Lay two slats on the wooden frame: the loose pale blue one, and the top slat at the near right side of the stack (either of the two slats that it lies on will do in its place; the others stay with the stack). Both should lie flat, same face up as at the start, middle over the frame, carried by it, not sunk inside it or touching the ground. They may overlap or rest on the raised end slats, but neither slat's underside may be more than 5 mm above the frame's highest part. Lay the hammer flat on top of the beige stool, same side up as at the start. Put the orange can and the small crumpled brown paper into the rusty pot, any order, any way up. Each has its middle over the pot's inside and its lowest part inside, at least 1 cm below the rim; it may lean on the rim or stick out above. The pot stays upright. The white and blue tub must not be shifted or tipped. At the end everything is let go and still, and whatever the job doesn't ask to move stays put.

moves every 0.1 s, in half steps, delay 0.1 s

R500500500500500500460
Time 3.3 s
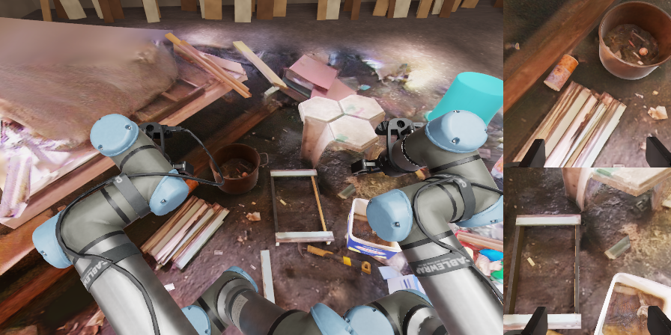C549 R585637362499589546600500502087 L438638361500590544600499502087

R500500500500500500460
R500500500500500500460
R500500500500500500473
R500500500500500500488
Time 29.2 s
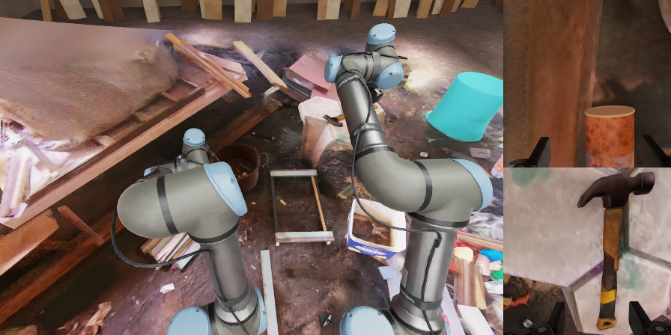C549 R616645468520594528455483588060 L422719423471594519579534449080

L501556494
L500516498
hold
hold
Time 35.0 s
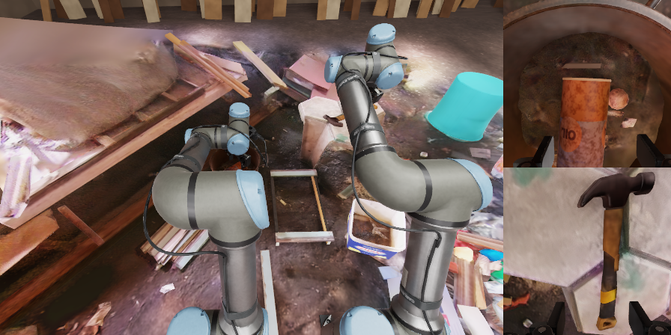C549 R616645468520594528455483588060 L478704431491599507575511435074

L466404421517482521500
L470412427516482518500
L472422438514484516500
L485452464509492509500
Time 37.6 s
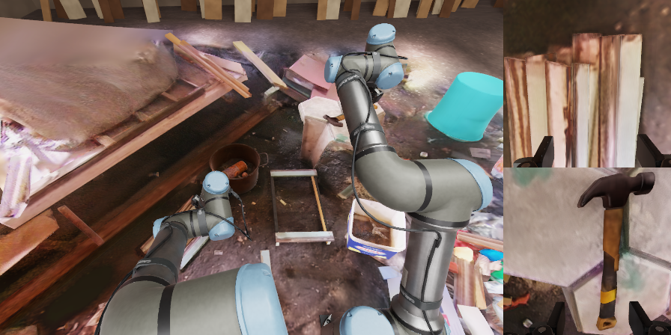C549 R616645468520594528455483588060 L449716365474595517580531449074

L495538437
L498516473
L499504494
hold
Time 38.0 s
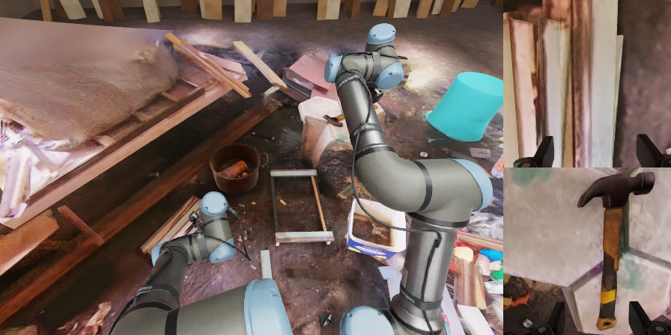C549 R616645468520594528455483588060 L447722355474595517580531449074

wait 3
L500520502
L500556502
L500572500
L501548496
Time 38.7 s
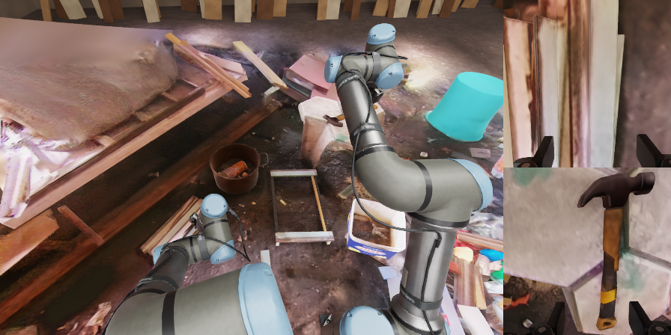C549 R616645468520594528455483588060 L447728355474595517580531449074

L500514498
hold
hold
hold
L500500500500502500460
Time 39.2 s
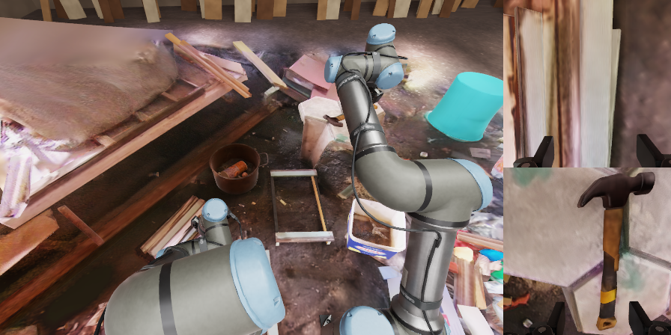C549 R616645468520594528455483588060 L447732355474595517580531449074

L500500500500502500460
L500500500500502500460
L500500500500500500460
L500500500500500500460
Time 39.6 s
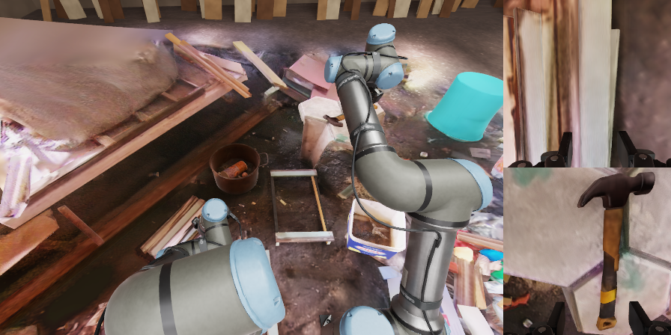C549 R616645468520594528455483588060 L447732355474595517580531448039

L500500500500500500466
L500498500500500500474
L500498500500500500474
L500488500500500500474
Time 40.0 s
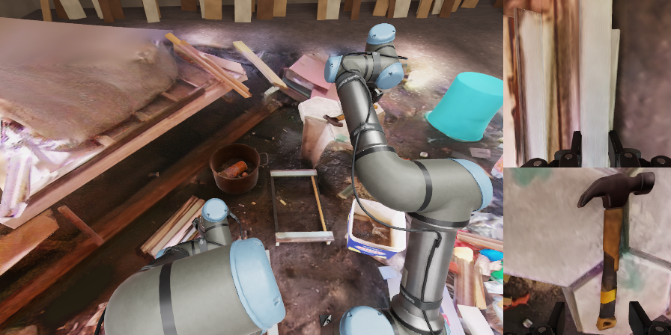C549 R616645468520594528455483588060 L447731355474595517580531448026

L500480500
L500462502498504500490
L500454502498508500490
L499464504498506500490
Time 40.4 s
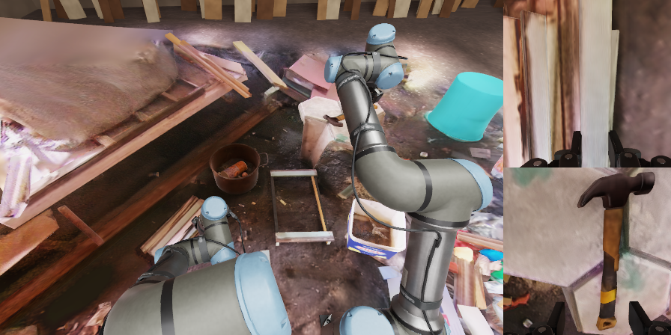C549 R616645468520594528455483588060 L447727355474595517579530447026

L500484502
hold
hold
hold
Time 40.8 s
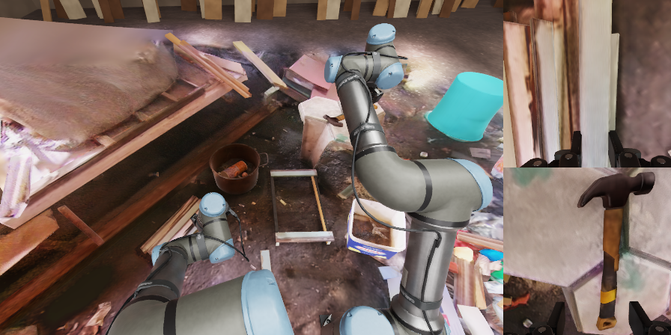C549 R616645468520594528455483588060 L447724355475595517578530445026

L509498511500504498490
L539492540497516495490
L584484578493534493490
L638478610487550490490
L689478621484562488490
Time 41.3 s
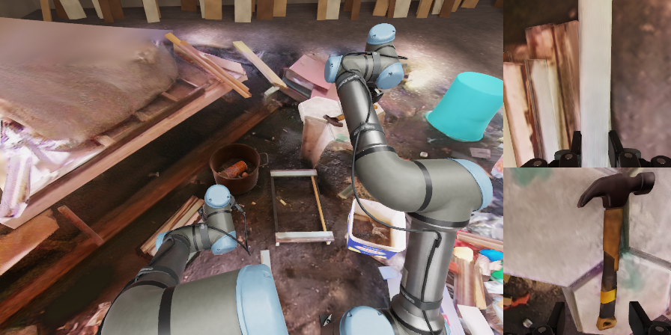C549 R616645468520594528455483588060 L457722364480596517571526435026

L737480613480570485490
L772486590480574487490
L791492556479572489490
L790498521481566493490
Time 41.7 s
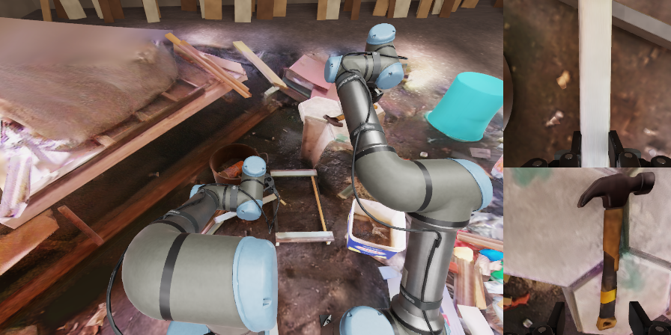C549 R616645468520594528455483588060 L499719383494599511538512408026

L760502491481558493490
L705506474484546496490
L633506474490530497490
L558504486496512499490
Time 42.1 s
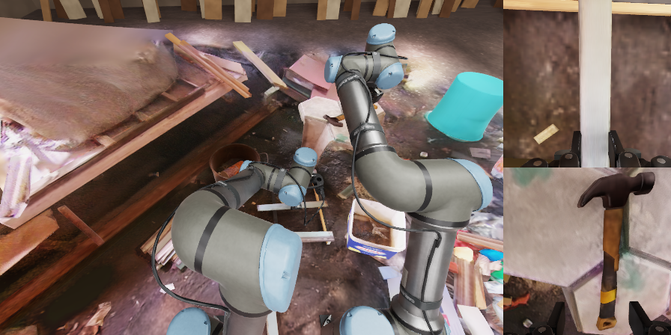C549 R616645468520594528455483588060 L543719382500600501505501400026

L515502496
hold
hold
hold
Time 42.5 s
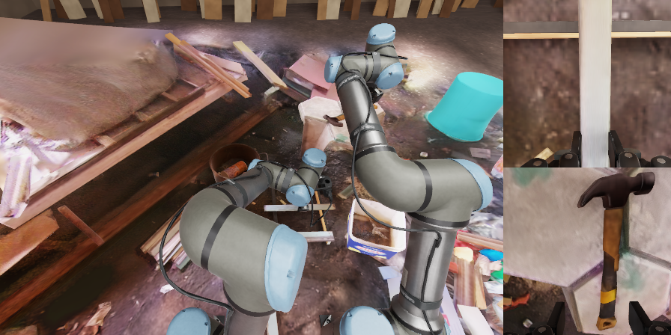C549 R616645468520594528455483588060 L548719381500600500502500400026

L500510500
L500530500
L500538500
L498528498
L498510500
hold
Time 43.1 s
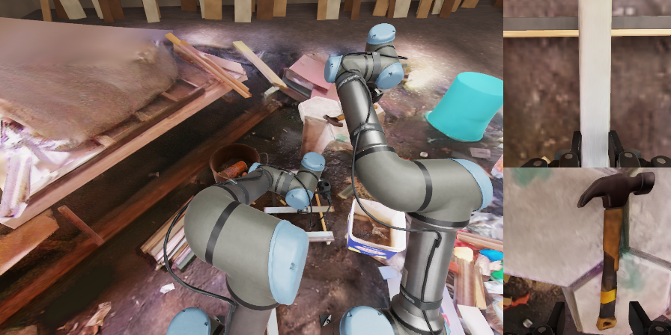C549 R616645468520594528455483588060 L548724381500600500502500400026

hold
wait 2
L500500498500500500536
L500500498500500500536
L500500498500500500536
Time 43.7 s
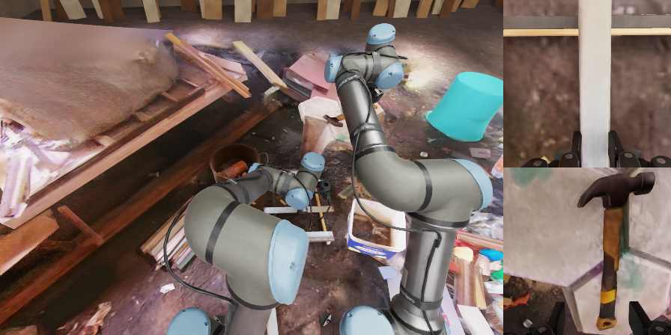C549 R616645468520594528455483588060 L548724381500600500502500400029

L500500500500500500528
L500480498500498500516
L499458496
L489436476500486500500
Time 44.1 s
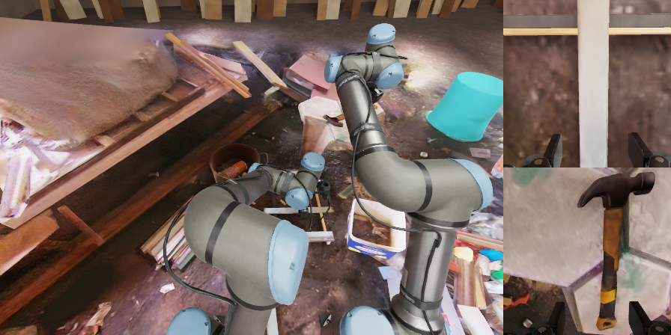C549 R616645468520594528455483588060 L547723381500600500503500400061

L481430459500476500500
L485454466500478500500
L494480485500490500500
hold
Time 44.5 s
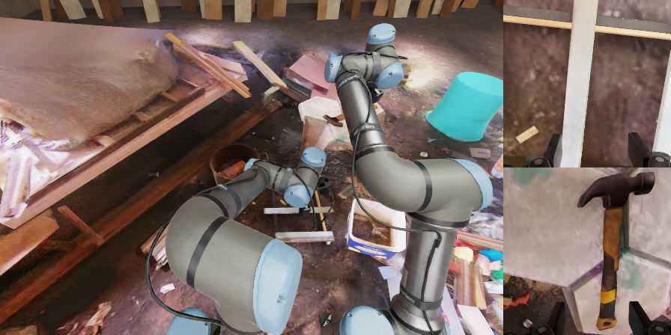C549 R616645468520594528455483588060 L545713376500600500514500401061

hold
L501500496
L496500487500494500500
L489498476500486500500
L483496463502476500500
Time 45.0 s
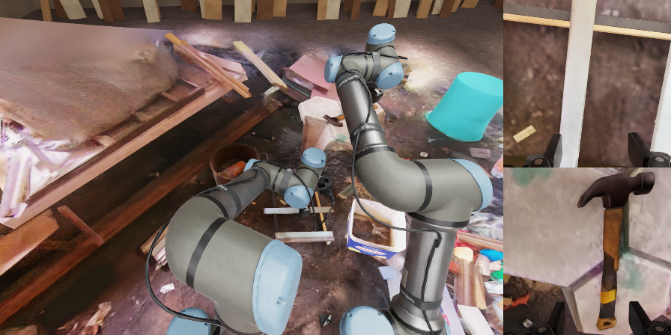C549 R616645468520594528455483588060 L544713374500600499516500401061

L478496451500470498500
L474498440500464498500
L469500429500458498500
L464502422502452500500
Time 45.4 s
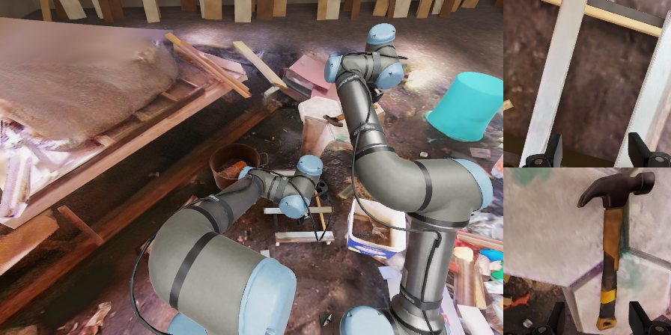C549 R616645468520594528455483588060 L540713365501600499535499406061

L461504414500450500500
L458508409500446500500
L454512405500444500500
L453518403502442500500
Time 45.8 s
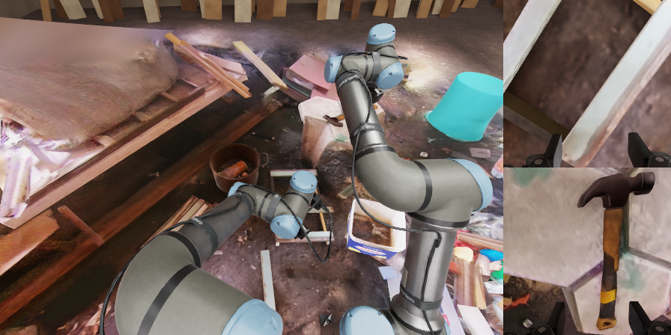C549 R616645468520594528455483588060 L533715349501600500563499422061

L453522399500442500500
L453526399500442500500
L455528401500442500500
L456530407500444500500
